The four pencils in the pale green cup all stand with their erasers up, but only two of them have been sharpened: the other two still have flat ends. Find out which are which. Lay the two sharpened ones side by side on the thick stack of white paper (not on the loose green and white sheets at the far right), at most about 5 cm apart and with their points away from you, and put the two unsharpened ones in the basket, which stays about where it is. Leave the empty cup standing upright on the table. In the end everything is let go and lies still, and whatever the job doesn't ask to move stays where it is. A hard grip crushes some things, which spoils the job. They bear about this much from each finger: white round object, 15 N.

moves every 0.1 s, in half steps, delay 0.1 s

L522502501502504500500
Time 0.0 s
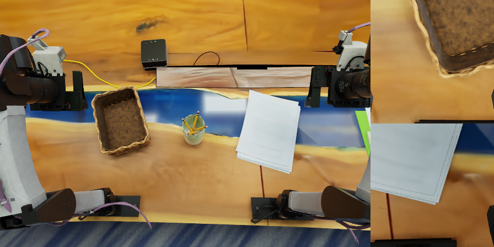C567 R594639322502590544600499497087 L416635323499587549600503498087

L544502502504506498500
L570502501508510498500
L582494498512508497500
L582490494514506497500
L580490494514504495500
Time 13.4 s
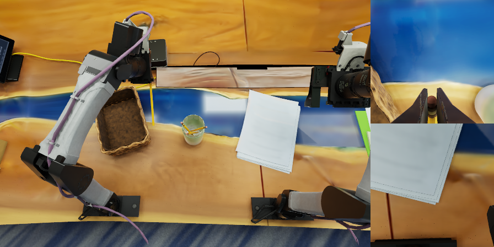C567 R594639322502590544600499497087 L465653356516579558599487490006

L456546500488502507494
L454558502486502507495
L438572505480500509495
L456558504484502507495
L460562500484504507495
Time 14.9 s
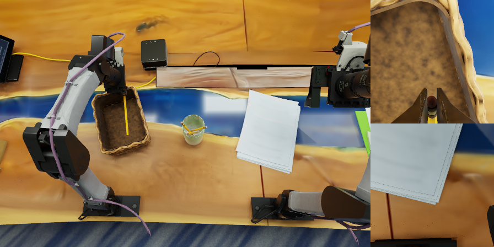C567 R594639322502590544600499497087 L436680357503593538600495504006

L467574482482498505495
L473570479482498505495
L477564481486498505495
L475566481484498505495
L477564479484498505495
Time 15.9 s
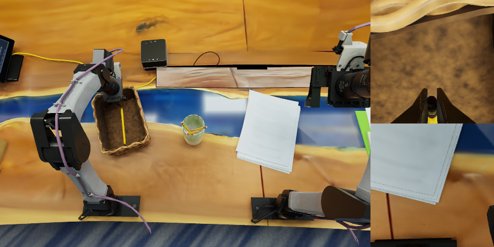C567 R594639322502590544600499497087 L429698354500597524599497511006

L487538485490500506495
L487540485490498506495
L489536485492500506495
L491530486492500506495
L491524486494500506495
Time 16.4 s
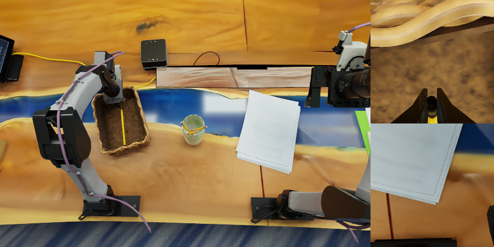C567 R594639322502590544600499497087 L428701353500598521599498511006

L493522488494500504514
L493520488494500504514
L493520488494500504511
L492518490496500504500
L496512494
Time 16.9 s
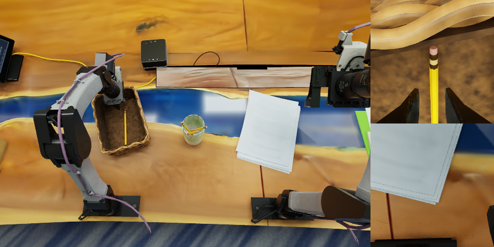C567 R594639322502590544600499497087 L427703352498598519599499512019

L498504498
hold
hold
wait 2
R513504487502506500500 L500482504506500500500
R525508475502512500500 L500462508512500501500
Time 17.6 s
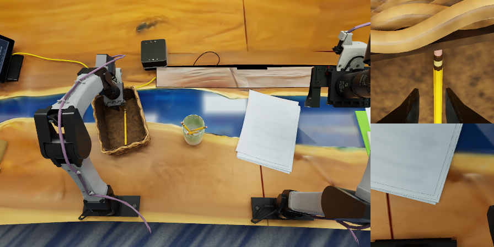C567 R594640322502590544600500497087 L427703352497598519599500512019

R536510462506518498500 L508436504510494494500
R540504456510520496500 L514408501508488490500
R540502454512520497500 L534388498503480482505
R538504458510520496500 L550378504503472476505
R526502469508514496500 L550402508505476478500
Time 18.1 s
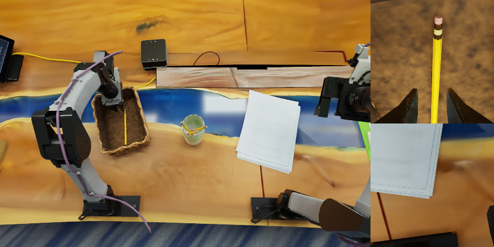C567 R603643313509589545598499481087 L428694348499599511598499519023

R523504471506512498500 L562416501503474476500
R528506469508514496500 L573422490495472474500
R525504473506512496500 L573430490495476476500
R519502475508508496500 L582434492495476476500
R521502475508508496500 L587438484489474473500
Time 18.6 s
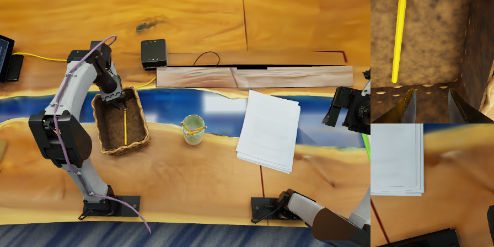C567 R609645308515588545596499470087 L436683345508600505593491534023

R517502477506506496500 L583446484489476475500
R509498488506502496500 L587450484487476475505
R502496498506498498500 L593452479483474473505
R500494500 L587456482485476475500
R498494500 L591454480483476475500
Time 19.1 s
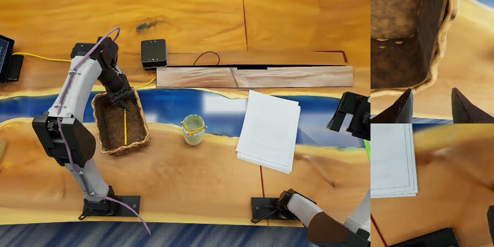C567 R611647305518587546594499466087 L449676339519598495586485548028

R498494500504496498500 L593452477481474473500
R498494500504496498500 L587456480483476475500
R498494500 L591456478479474475500
R498496500 L595454475477474475500
L587458476479476477500
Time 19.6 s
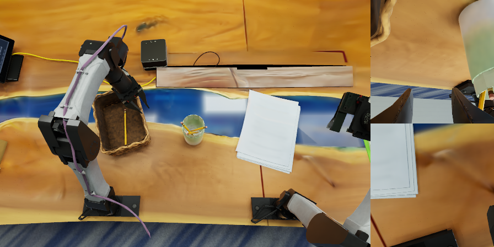C567 R611646305517586547594499467087 L462671334531594486577484562028

L591460474475476475500
L593460475473474473500
L581464478477478477500
L577470476475478477500
L571476477473480479500
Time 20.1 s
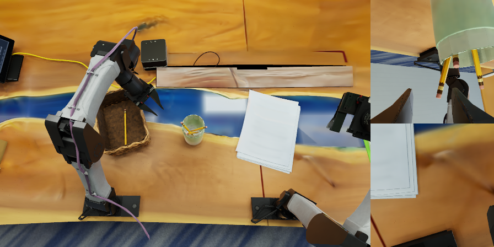C567 R611646305517586548595499468087 L475667330543588479567485573028

L567480475473480481500
L559482479477484483500
L551488480479486485500
L545490482481488485500
L541492482481490487500
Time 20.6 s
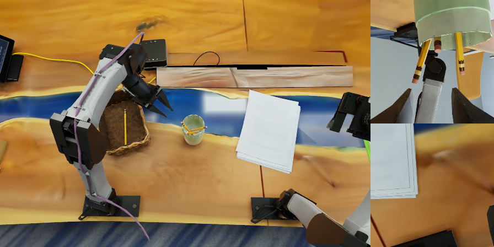C567 R611646305517586548595499468087 L483667328551582473559489580028

L539490482483492487500
L537492484485492487500
L537494484485492487500
L535492484485492489500
L529486485489494489500
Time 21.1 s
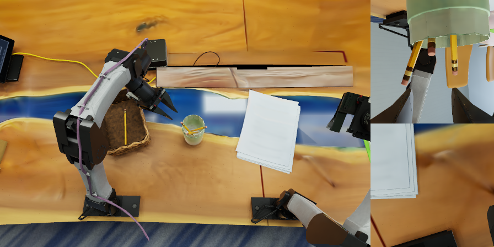C567 R611646305517586548595499468087 L486669327555578470554493584028

L525484487490496492500
L521482489492498492500
L519482489494500494500
L519484489494500494500
L518484491496500494500
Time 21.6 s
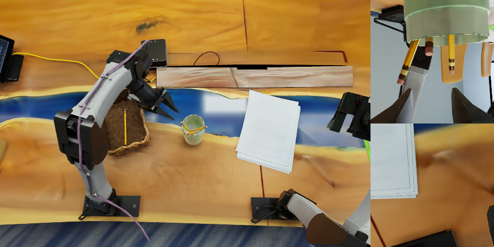C567 R611646305517586548595499468087 L488669327557576470553494584028

L514486493496500494500
L510488494
L504490498
L502494500
L500496502
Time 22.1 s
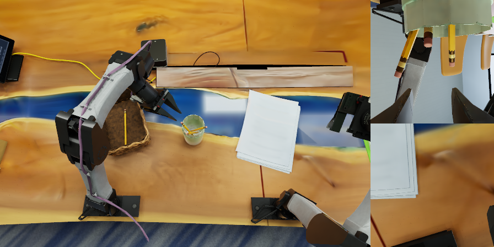C567 R611646305517586548595499468087 L490667325559574468553495585028

L500496502
hold
hold
hold
hold
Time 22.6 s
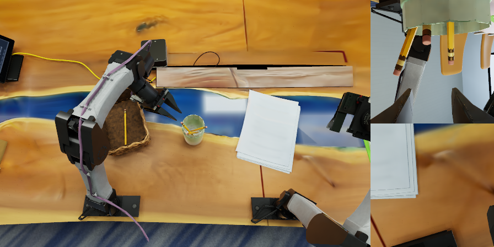C567 R611646305517586548595499468087 L490667326559574468553494585028

hold
L506518494500500498500
L513538489498500494500
L517550481496498494500
L517546475492498494500
L513528477494498494500
L511516481
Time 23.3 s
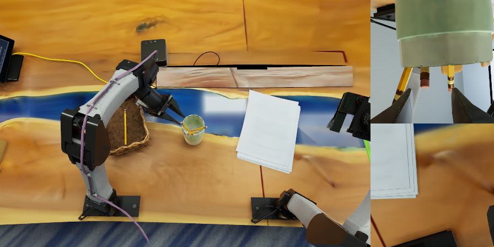C567 R611646305517586548595499468087 L493677324561572467553493585028

L505506484
L503498486
L501494488500498498495
L500492490502498498495
L498492490502500498491
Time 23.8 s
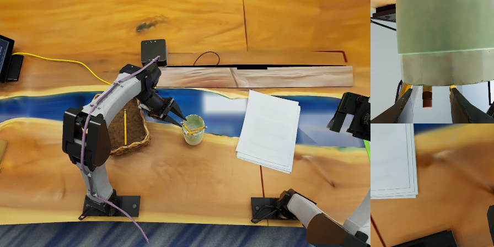C567 R611646305517586548595499468087 L494679324562571467552494585024

L498492490502500498494
L498492492502500498492
L500496496502500500495
L500500498500500500484
L500502500500500500486
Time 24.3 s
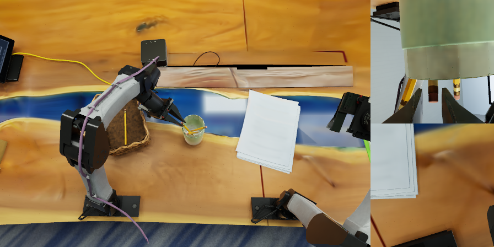C567 R611646305517586548595499468087 L494677322562571468552493585006

L500502500500500500495
L500502500500500500495
L500502500500500500495
L496488502
L492476504
L488452507
L481428513
L477404521508500496495
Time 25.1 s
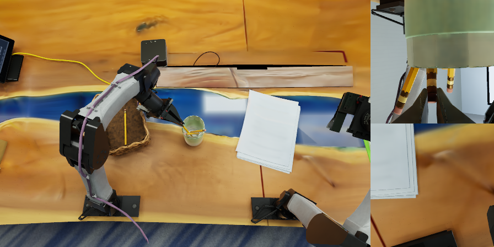C567 R611646305517586548595499468087 L493672321561571464553498585006

L471390527512500497495
L469380513526496495495
L472382497536494496495
L477380473542490500495
L480376465546486502495
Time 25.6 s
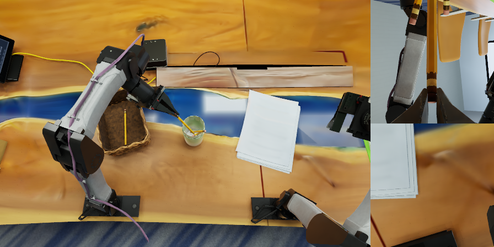C567 R611646305517586548595499468087 L489649319564572475551484585006

L485396469540484504495
L493420476532486506495
L498460492518490507495
L498488506508492506495
L497502514506494506495
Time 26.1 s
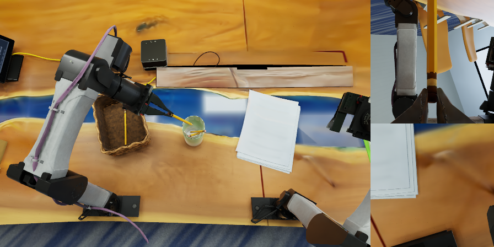C567 R611646305517586548595499468087 L488633312566575493545468584006

L497502514504496504495
L496502510504496504495
L496502510504498504495
L498500508
L498500506
